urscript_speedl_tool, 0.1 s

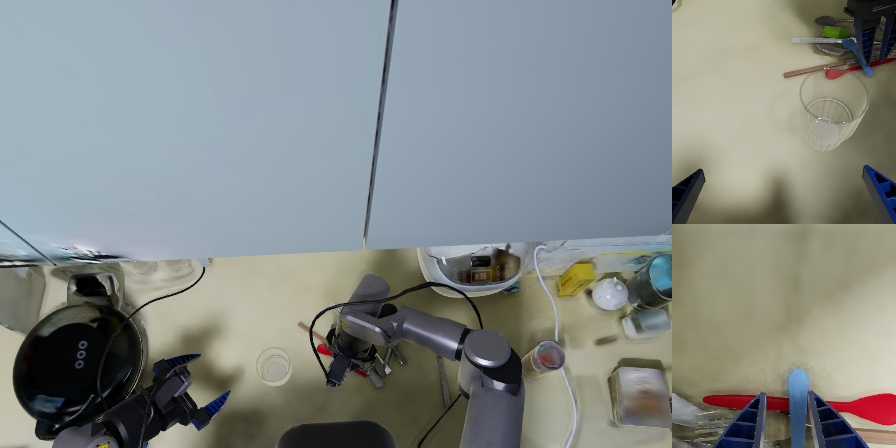R 27 1281 268, -13 97 -23, -89 -1 45, 26. L -271 1131 207, 59 58 56, 69 0 -73, 102. Camera 1315, 0 89 46, 100 0 0

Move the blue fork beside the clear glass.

speedl(in_tool([0.000, 0.000, 0.000, 0.00, 0.00, 0.00]), a=5) # right
rq_move(191) # right
speedl(in_tool([0.000, 0.000, 0.000, 0.00, 0.00, 0.00]), a=5) # left
rq_move(0) # left
